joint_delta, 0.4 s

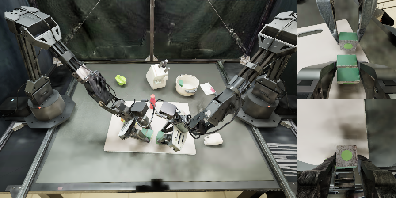R joints 35 18 24 -65 38 104, -166 -24 53, 22 65 -72, -95 32 0, 36. L joints -18 15 41 11 -15 -6, -145 22 32, -27 -72 -64, -93 36 0, 36. Camera -546 27 626, 72 -1 -70, -1 -100 0

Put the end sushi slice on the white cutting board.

R515466513528518474464 L496500502502500500464
